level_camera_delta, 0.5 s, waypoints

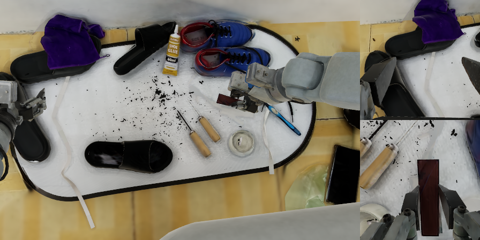R 140 1146 343, -40 91 10, 24 0 97, 24. L -353 983 322, 3 71 70, 100 1 -5, 77. Camera 1203, 0 97 25, 100 0 0

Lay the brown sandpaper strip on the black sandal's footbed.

R410491489500495500489 L500500500500500500501
